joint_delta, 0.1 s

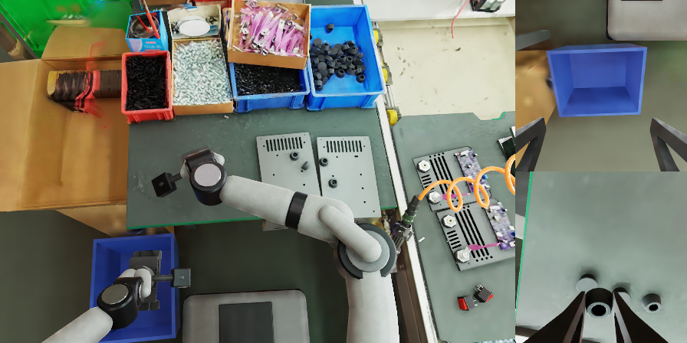R joints -88 8 -74 -84 7 46 -77, 493 95 63, 1 -1 -100, 93 36 0, 22. L joints -72 92 -98 -141 -3 38 -49, 274 242 -63, -1 -2 -100, -100 1 1, 89. Torso joints 400. Base. Camera 228 25 907, 32 -6 -94, -5 -100 5

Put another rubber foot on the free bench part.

R533452492527492522521490 L500500500500500500500499 B500500502
